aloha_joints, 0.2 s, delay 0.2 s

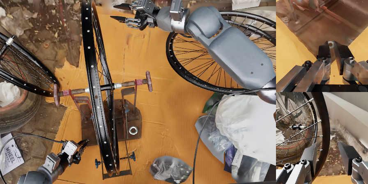R joints -6 68 -29 64 38 -3 -36, 674 127 471, 37 90 -23, 92 -33 22, 35. L joints 90 -54 -28 -82 -12 -4 34, 328 289 66, 60 -48 -64, -63 -78 0, 9. Camera 109 83 1187, 36 -2 -93, -6 -100 0
[1.574, -0.943, -0.493, -1.425, -0.207, -0.072, 0.588, 0.09, -0.104, 1.194, -0.507, 1.124, 0.655, -0.051, -0.627, 0.35]

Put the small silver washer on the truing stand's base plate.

[1.536, -0.959, -0.471, -1.401, -0.192, -0.064, 0.581, 0.03, -0.104, 1.194, -0.507, 1.124, 0.655, -0.051, -0.627, 0.35]
